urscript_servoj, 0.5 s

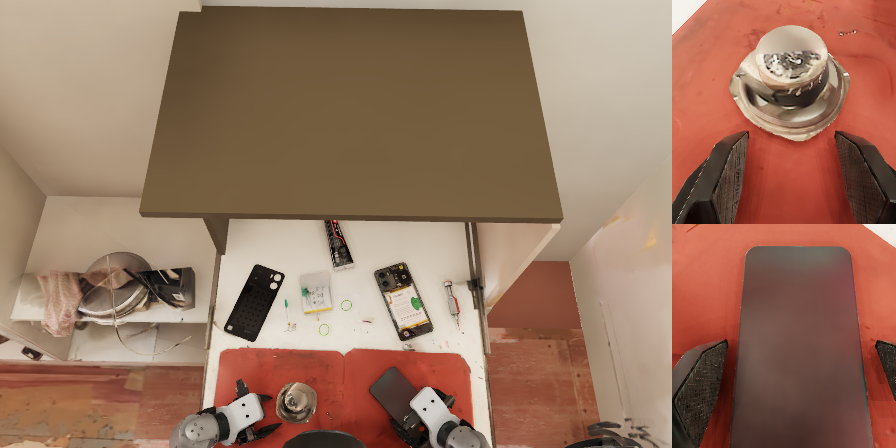R joints 17 -27 -9 -40 0 45 51, 199 -149 22, 54 51 -67, 68 -73 -1, 82. L joints 14 39 5 -30 -4 23 -62, 185 111 24, 33 -73 -60, -91 -40 0, 47. Camera 19 -3 1126, 46 0 -89, 1 -100 1
servoj([0.2887, -0.4793, -0.1496, -0.6979, 0.0017, 0.7808, 0.8854]) # right
rq_move(0) # right
servoj([0.2387, 0.6744, 0.0786, -0.5234, -0.0725, 0.3937, -1.0858]) # left
rq_move(110) # left

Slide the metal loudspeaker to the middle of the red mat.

servoj([0.2959, -0.4752, -0.1472, -0.6824, -0.0011, 0.7584, 0.8836]) # right
servoj([0.2082, 0.5822, 0.0827, -0.2690, -0.1510, 0.0836, -1.1492]) # left
rq_move(112) # left
